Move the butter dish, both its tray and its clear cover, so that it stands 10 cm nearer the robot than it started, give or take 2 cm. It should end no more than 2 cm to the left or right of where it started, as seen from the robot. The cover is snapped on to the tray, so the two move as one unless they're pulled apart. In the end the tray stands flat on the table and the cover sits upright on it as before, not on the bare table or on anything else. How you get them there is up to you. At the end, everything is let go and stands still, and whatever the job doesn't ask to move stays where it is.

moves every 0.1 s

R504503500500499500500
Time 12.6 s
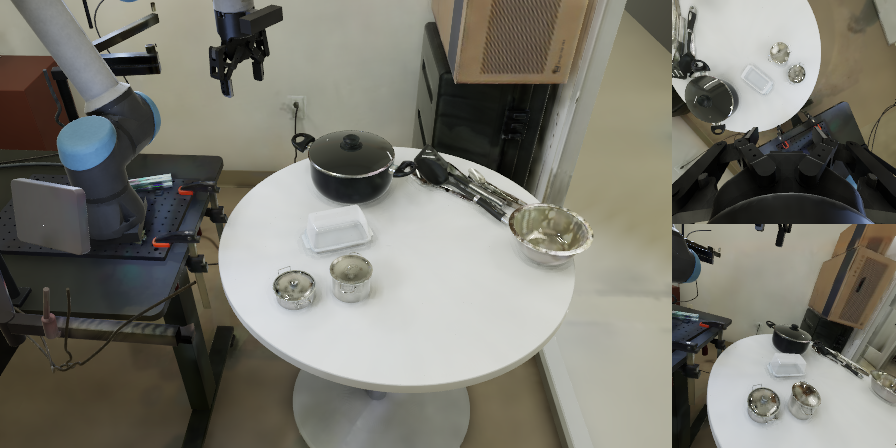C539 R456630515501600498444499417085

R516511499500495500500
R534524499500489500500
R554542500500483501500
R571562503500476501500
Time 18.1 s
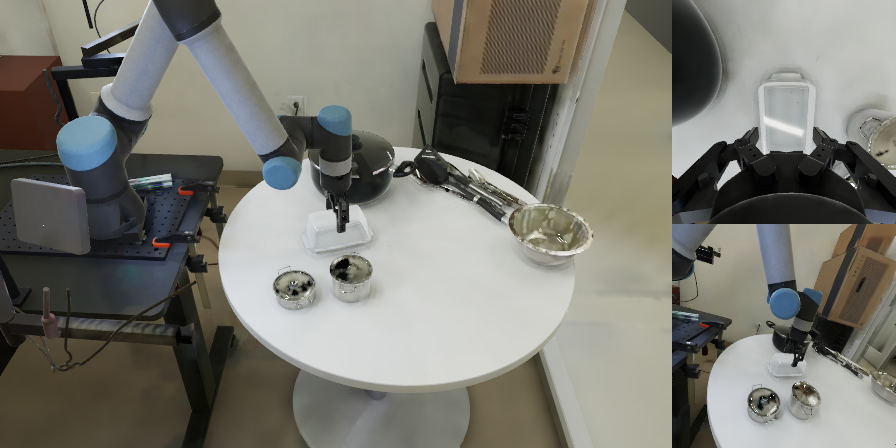C539 R501729529500600500529500404085

R501504499
R501504499
R501504499
R501505499
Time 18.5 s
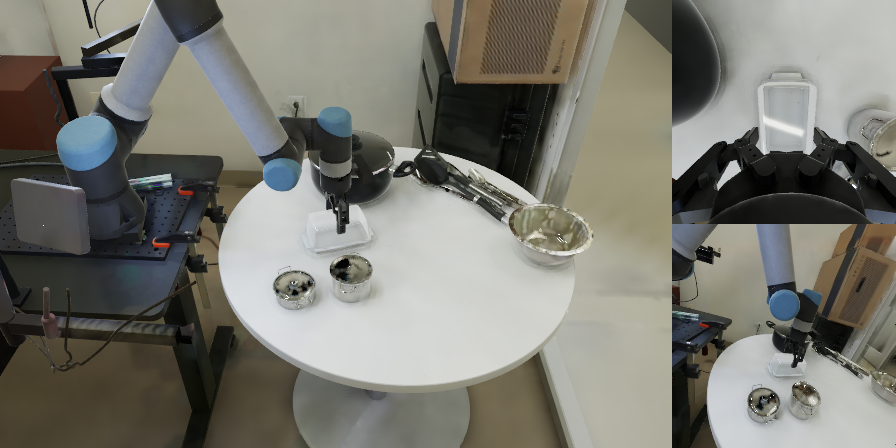C539 R501730529500600500529500404085

R501505499
R501504499
R501503499
R501502499
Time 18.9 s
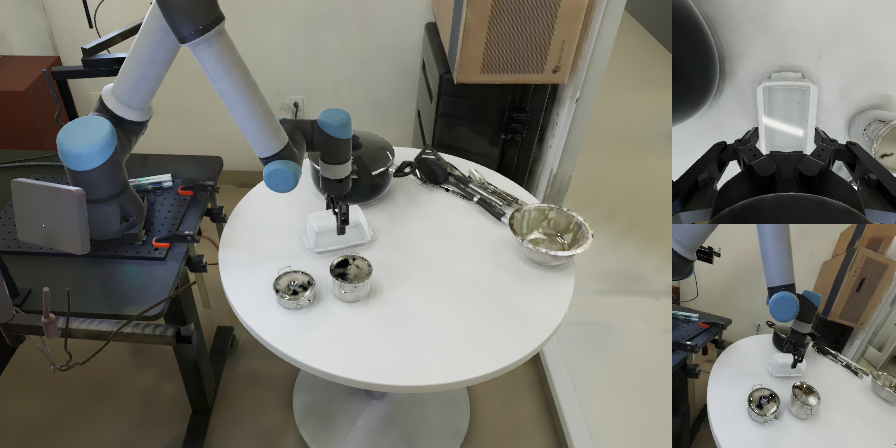C539 R501731529500600500529500404085

R501501499
hold
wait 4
R500499499
R500498500500499500460
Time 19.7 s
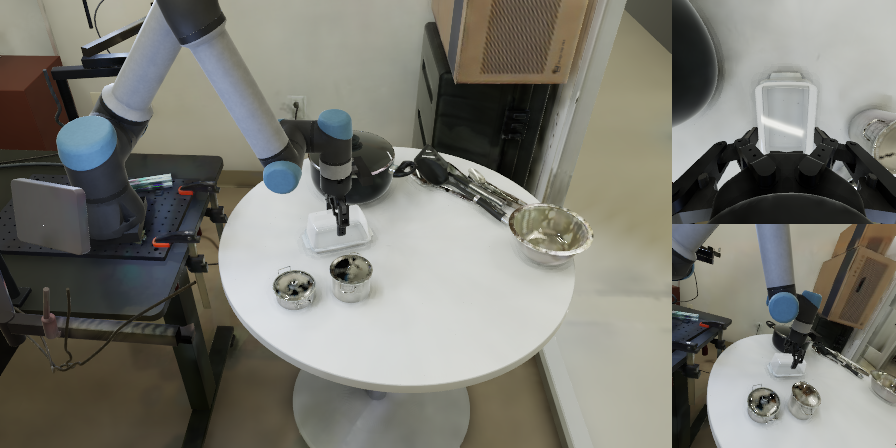C539 R501731529500600500529500404085

R500497500500499500460
R500497500500499500460
R500496500
R496491499500500500460
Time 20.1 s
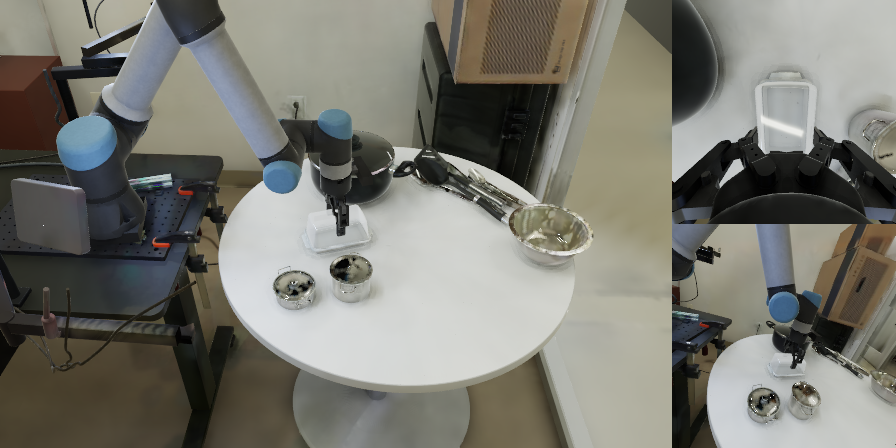C539 R501731529500600500530500405078

R491486499500500500460
R485486498500500500460
R481487498
R478489497
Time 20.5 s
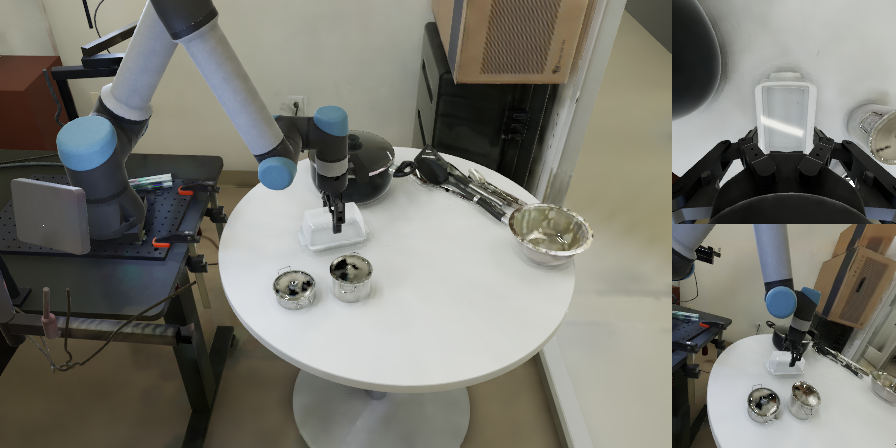C539 R498728529499600500530500404078

R477491497
R480493497
R480495497
R479496497
